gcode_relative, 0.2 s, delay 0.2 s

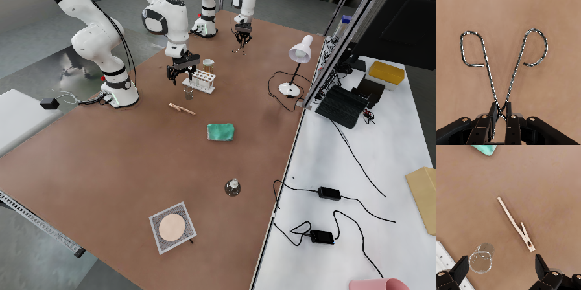R 340 -412 170, 0 0 -100, -52 -86 0, 89. L 392 374 59, 0 0 -100, -99 -17 0, 17. Camera 828 -1091 760, -20 55 -81, 90 44 7

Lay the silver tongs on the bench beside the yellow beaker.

T1 G91 G1 X0.0 Y0.0 Z0.0 A0.0 B0.0 C0.0 S88.6
T2 G91 G1 X-8.4 Y-23.3 Z10.7 A0.0 B0.0 C0.0 S0.0
